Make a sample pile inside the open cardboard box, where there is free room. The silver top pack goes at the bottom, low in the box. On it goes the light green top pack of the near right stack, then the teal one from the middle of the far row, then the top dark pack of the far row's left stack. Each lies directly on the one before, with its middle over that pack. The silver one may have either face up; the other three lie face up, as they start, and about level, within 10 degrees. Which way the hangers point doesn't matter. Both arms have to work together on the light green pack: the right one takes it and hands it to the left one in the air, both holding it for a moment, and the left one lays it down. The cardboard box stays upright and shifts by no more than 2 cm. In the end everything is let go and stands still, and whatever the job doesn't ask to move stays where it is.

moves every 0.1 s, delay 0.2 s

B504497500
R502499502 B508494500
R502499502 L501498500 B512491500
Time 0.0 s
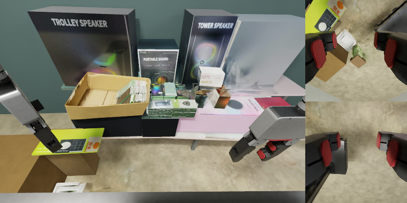C542 R606636314500600502600500504106e659512269 L393627329501600497571497430106e355563301 E500543

R501499502 B515489501
B516488501
B516487501
B516487501
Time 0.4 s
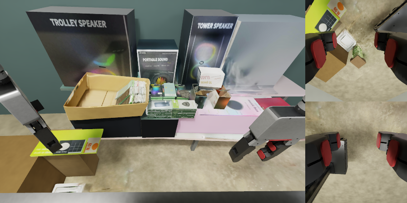C542 R610634315500600502600500505106e664510270 L397626327501600497572497431106e359561298 E500543

B516487501
B516487501
B516487501
B516487501
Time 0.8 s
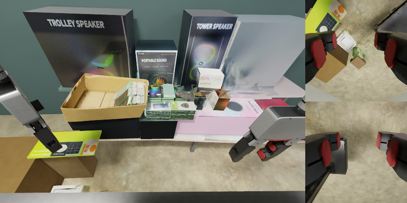C542 R608637319500600502600500505106e661513274 L395628332501600497572497431106e356564303 E500543

B516487501
B516488501
B516488501
B516488501
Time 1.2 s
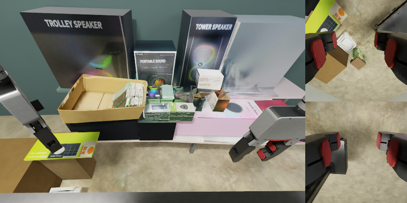C542 R605637318500600502600500505106e659513273 L392628330501600497572497431106e354563302 E500543

B516487501
B516487501
B516487501
B516487501
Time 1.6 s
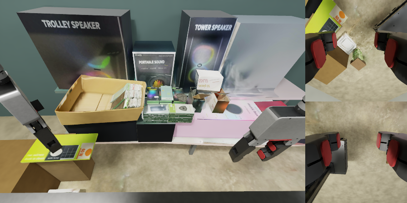C543 R607636317500600502600500505106e661511272 L394627329501600497572497431106e356562300 E500543

B516487501
B516487501
B516487501
B516487501
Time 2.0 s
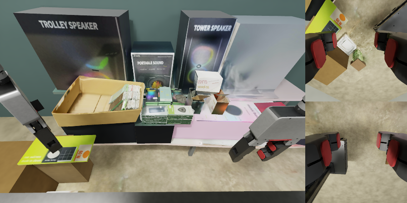C542 R602635312500600502600500504106e656511267 L390626326501600497572497430106e351562298 E500543

B516487501
B516487501
B516488502
B516488501
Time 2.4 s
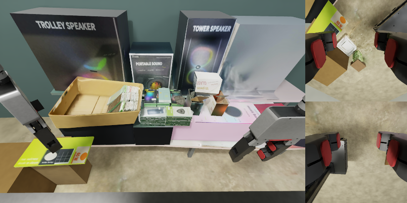C543 R603639316500600502600500504106e656514271 L390630331501600497571497430106e352565303 E500543

B516488501
B516487501
B516487501
B516487501
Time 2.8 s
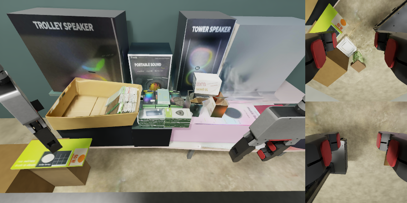C542 R611636318500600502600500504106e665512272 L398627331501600497572497431106e360563303 E500543

B516487501
B516487501
B516487501
B516487501
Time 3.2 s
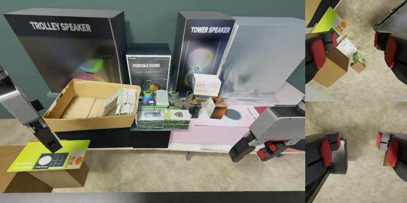C542 R607637316500600502600500504106e660513271 L394628329501600497572497431106e355564301 E500543

B516487501
B516487502
B516487502
B516487501
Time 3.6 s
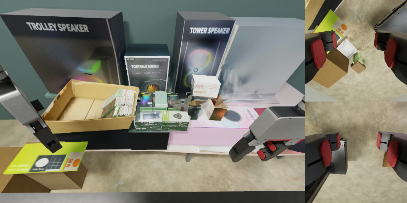C542 R606635318500600502600500505106e659510273 L393626330501600497572497431106e354561302 E500543

B517488501
B517488501
B516488501
B516487501
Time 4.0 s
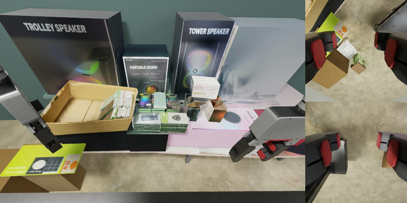C543 R607637314500600502600500504106e661512269 L394628329501600497572497430106e356563301 E500543

B516487501
B516487501
B516487501
B516487501
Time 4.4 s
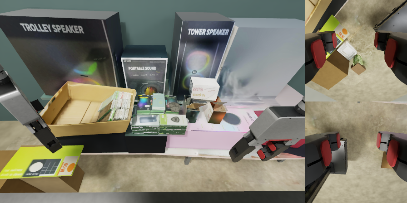C542 R604633317500600502600500505106e657509272 L391624330501600497572497431106e352560301 E500543

B516487501
B516487501
B516487501
B516487501
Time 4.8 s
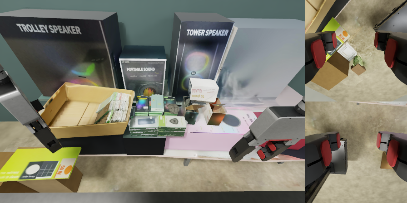C543 R604640319500600502600500504106e658516274 L391631334501600497572497430106e353567306 E500543

B516487501
B516487502
B516488502
B516488501
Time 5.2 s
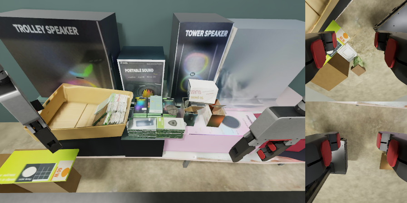C543 R604637312500600502600500505106e658513267 L391628324501600497572497431106e353563295 E500543

B516488501
B516487501
B516487501
B516487501
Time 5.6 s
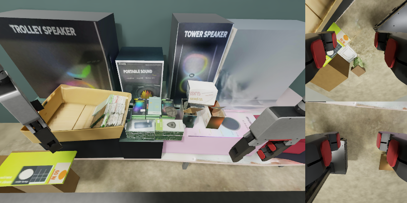C542 R607638319500600502600500506106e661513275 L394629330501600497573497431106e356564301 E500543

B516487501
B516487501
B516487501
B516487501
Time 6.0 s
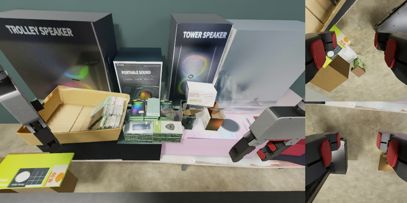C542 R604635317500600502600500505106e658510273 L391626329501600497572497431106e353561300 E500543

B516487501
B516487501
B516487501
B516488502
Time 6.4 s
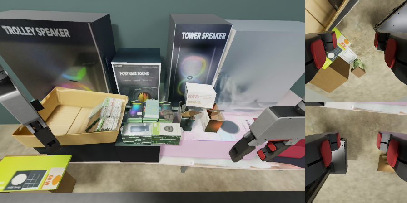C542 R603632313500600502600500504106e656507268 L390623328501600497571497430106e352558300 E500543

B516488502
B516488501
B516487501
B516487501
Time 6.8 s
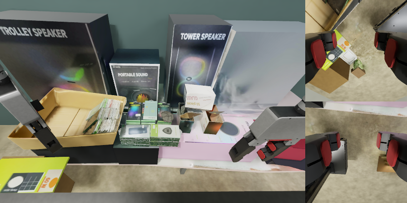C542 R607634317500600502600500505106e661510271 L394625330501600497572497431106e356560301 E500543

B516487501
B516487501
B516487501
B516487501
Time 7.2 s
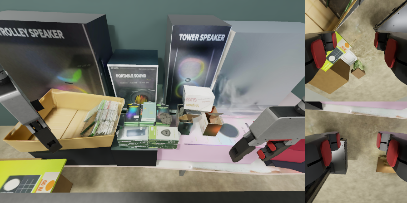C542 R605636316500600502600500506106e659512272 L392628326501600497573497432106e354563297 E500543

B516487501
B516487502
B516487502
B516487501
